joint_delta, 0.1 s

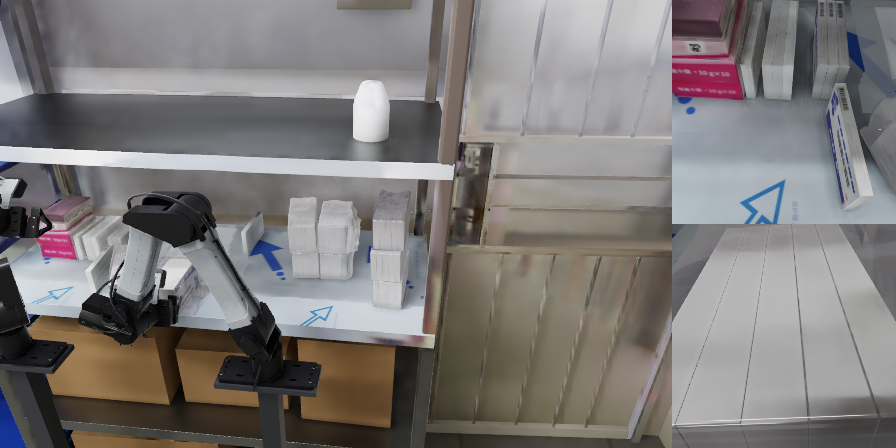R joints 86 115 47 -6 74 74, 185 19 46, 96 0 -27, 0 -100 -1, 64. L joints 43 28 42 -56 34 25, 189 325 230, 83 1 -55, 2 -100 2, 98. Camera -750 -506 783, 88 10 -47, 11 -99 0

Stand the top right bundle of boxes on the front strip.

R501502500500502500460
